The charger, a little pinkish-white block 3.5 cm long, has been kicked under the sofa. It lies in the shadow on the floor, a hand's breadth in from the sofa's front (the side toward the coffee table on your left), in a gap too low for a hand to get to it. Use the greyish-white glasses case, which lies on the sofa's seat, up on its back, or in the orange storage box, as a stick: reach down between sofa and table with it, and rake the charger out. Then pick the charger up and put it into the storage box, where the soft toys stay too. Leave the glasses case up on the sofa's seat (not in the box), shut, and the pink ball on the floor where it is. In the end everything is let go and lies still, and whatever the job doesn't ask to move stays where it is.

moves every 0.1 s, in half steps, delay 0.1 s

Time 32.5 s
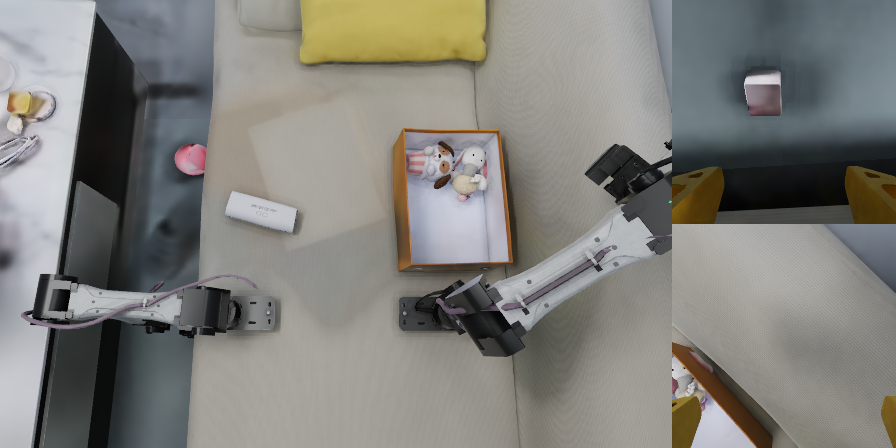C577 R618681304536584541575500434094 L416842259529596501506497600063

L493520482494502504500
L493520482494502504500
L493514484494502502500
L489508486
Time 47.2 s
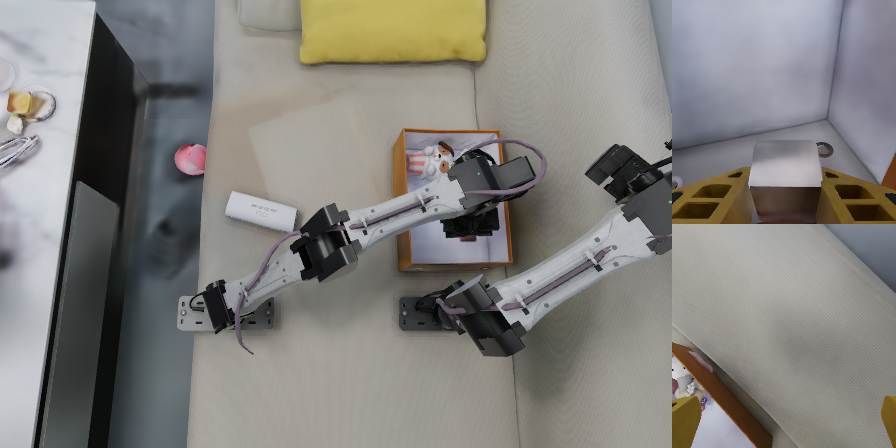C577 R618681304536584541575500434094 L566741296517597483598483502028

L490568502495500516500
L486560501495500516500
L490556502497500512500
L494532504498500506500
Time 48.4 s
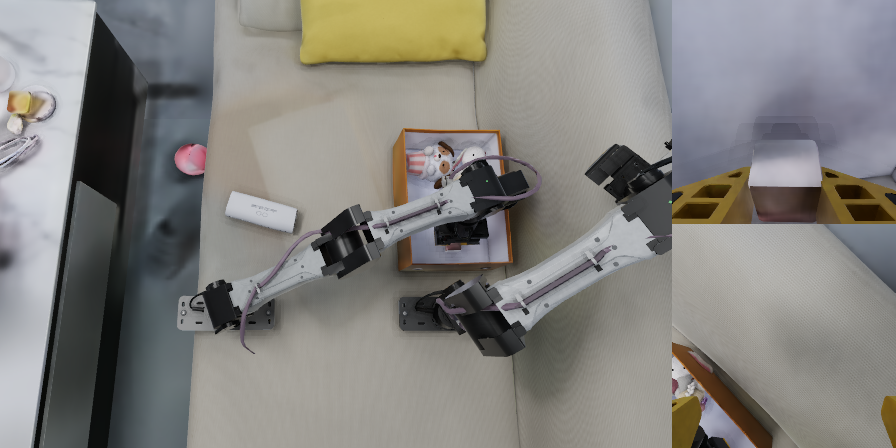C577 R618681304536584541575500434094 L564758295503597477600497501028

L490516504
L490506504
L494498504
L494498504
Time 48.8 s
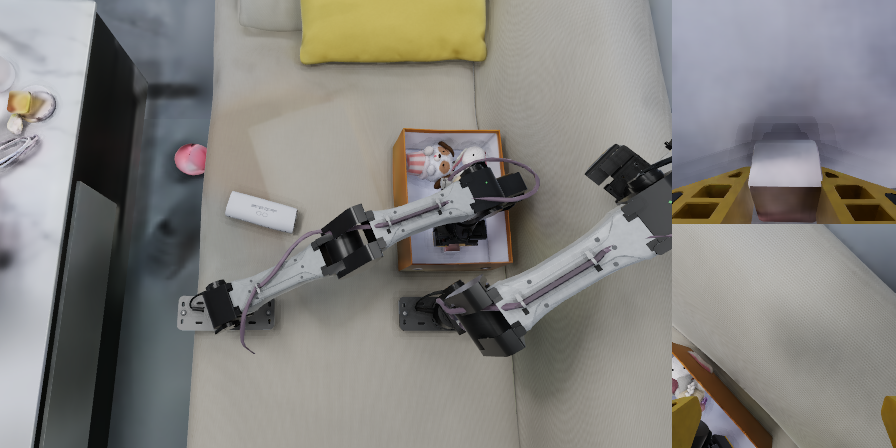C577 R618681304536584541575500434094 L563761295502597477600499501028

L494496504
L494496504
L494496502
L496496500
L496496500
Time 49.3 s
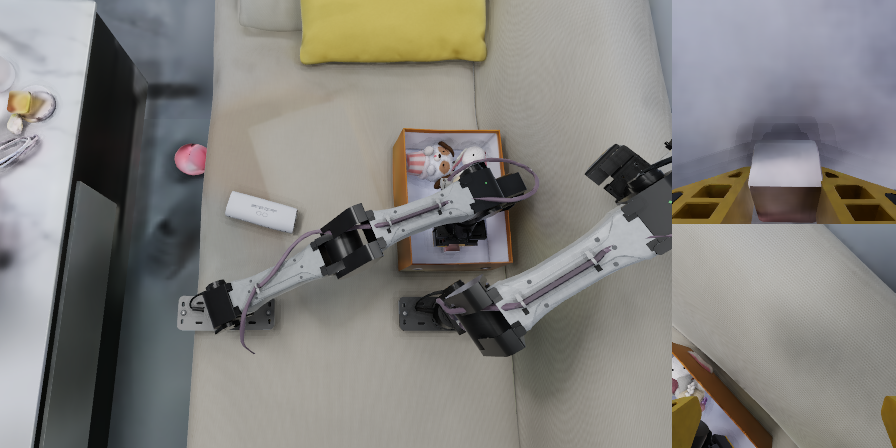C577 R618681304536584541575500434094 L563761295502597477600498501028

L496496500
L498496502
L498496502
L500496502
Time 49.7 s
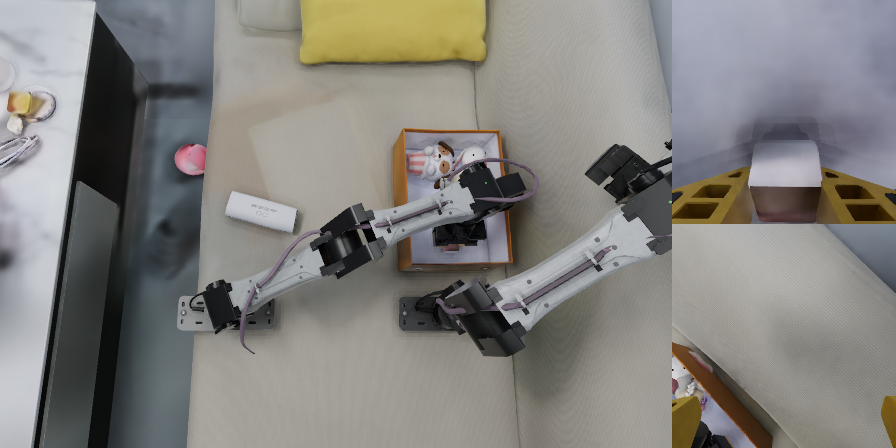C577 R618681304536584541575500434094 L563761295502597477600498501028

L500496502
L500496502
L500496502
L502496502
L502496502
L502496502502500498522
L502496502502500498522
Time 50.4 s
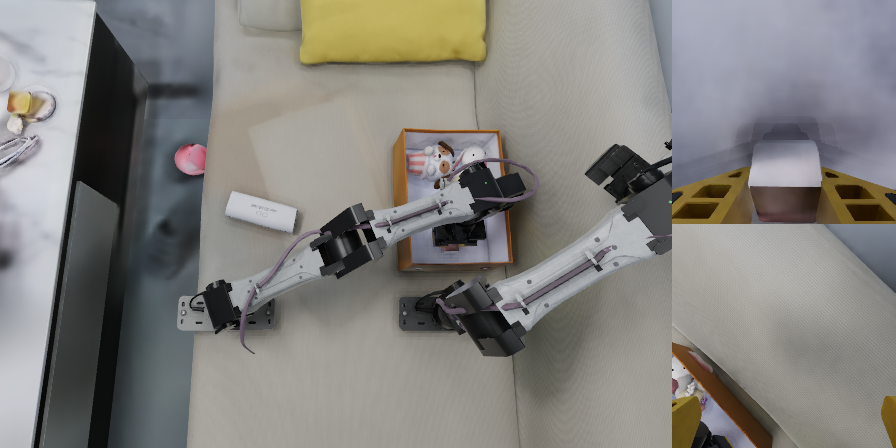C577 R618681304536584541575500434094 L563761295502597477600499501036

L500496500500500500513
L504494502
L506492502
L508492502
L510470502504500490500
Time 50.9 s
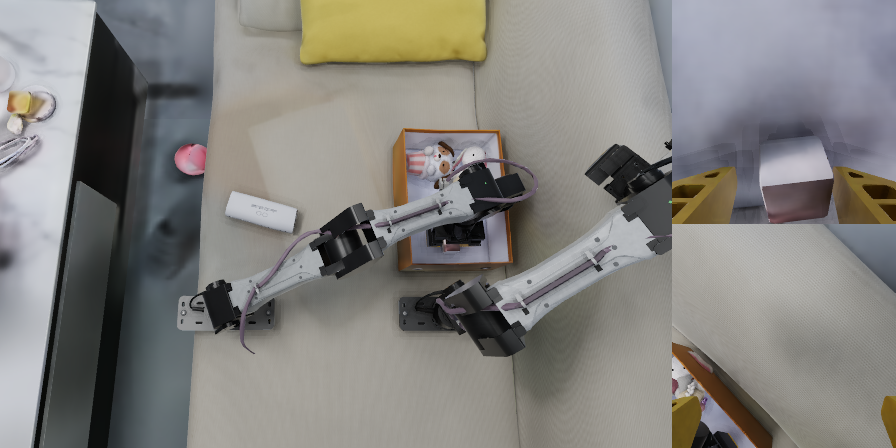C577 R618681304536584541575500434094 L563761295501597477600499501048

L512446503505500484500
L510414500507500480500
L508394498507500480500
L508390496509500478500
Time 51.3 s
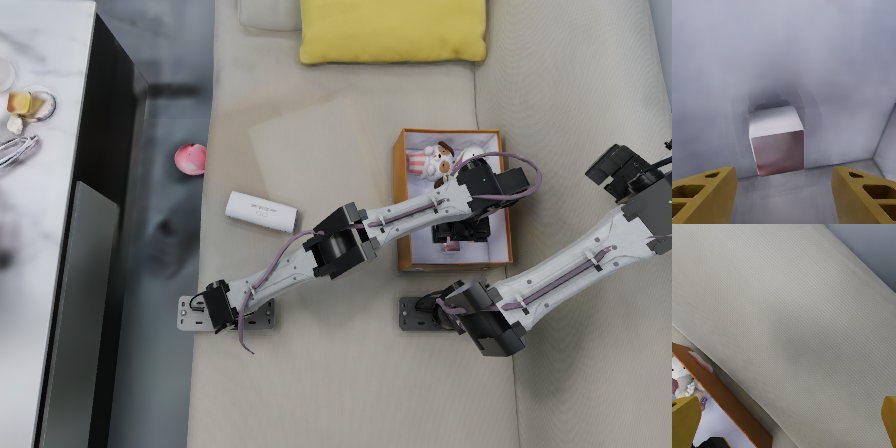C577 R618681304536584541575500434094 L565748296512598482599488501048

L510392496509500476500
L510388494509500474500
L512386493509500474500
L510428494505500484500
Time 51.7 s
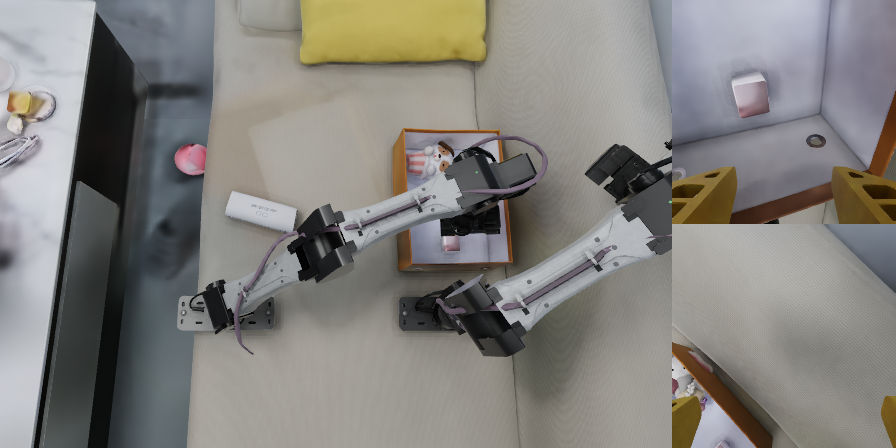C577 R618681304536584541575500434094 L567728296527595488596473500048

L508468494502500492500
L502498494
L500508494
L500508492
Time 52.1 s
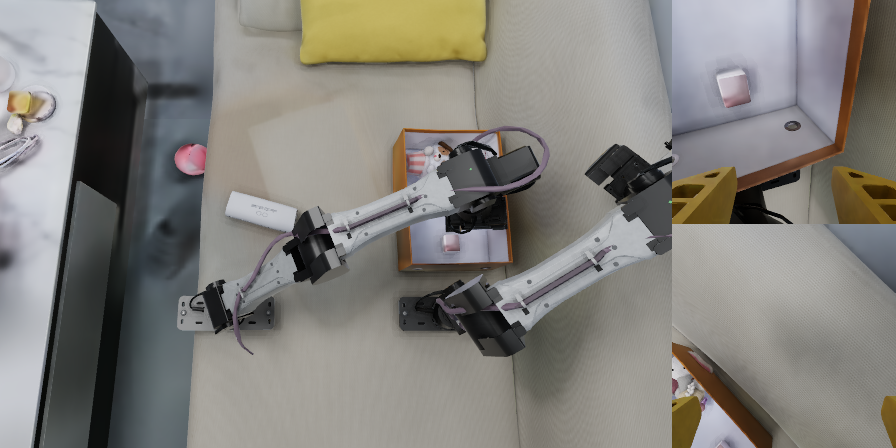C577 R618681304536584541575500434094 L568723297531594489595469499048

L502508492
L500508494
L500506494
L500508496
L500506496
L500506496
L500504498
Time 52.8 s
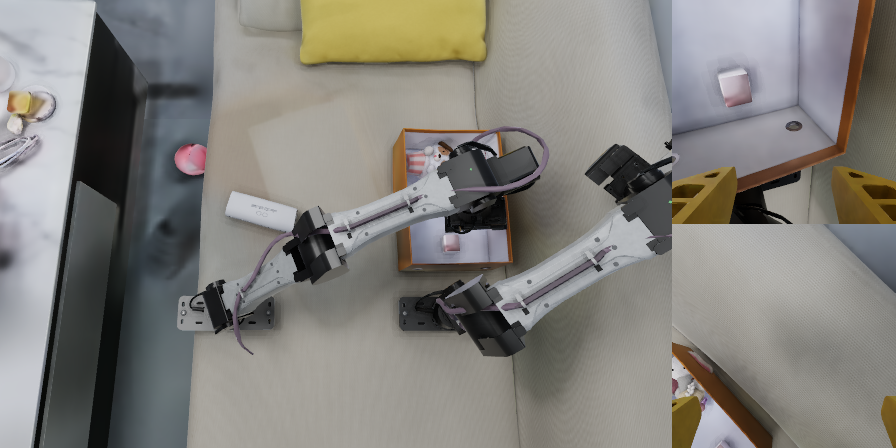C577 R618681304536584541575500434094 L567724297530595489595470500048

hold
hold
hold
hold
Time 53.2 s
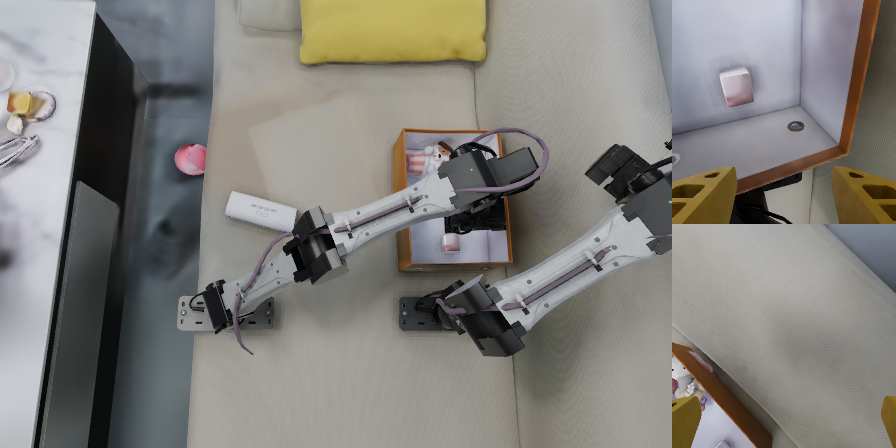C577 R618681304536584541575500434094 L567724296530595489595470500049

hold
hold
hold
hold
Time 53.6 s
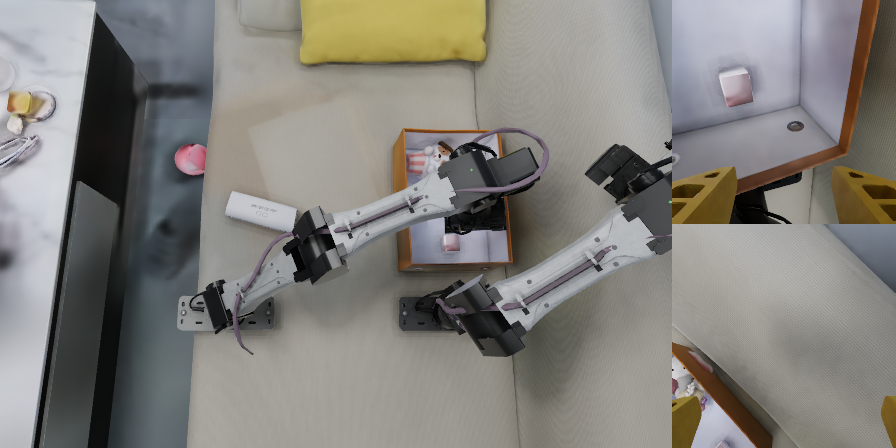C577 R618681304536584541575500434094 L567724296530595489595470500049

hold
hold
hold
hold
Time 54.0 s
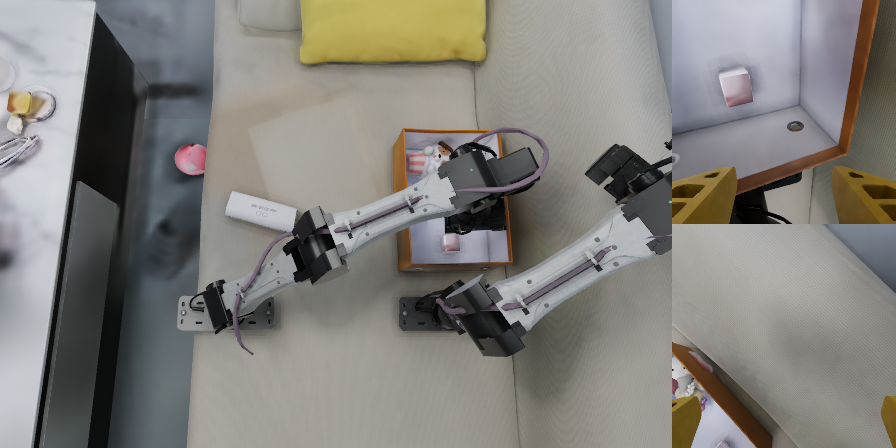C577 R618681304536584541575500434094 L567724296530595489595470500049

hold
hold
hold
hold
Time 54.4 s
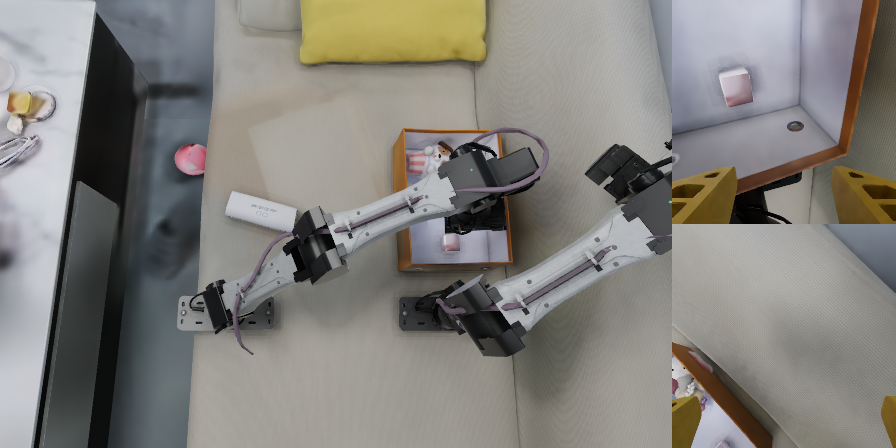C577 R618681304536584541575500434094 L567724296530595489595470500049

done
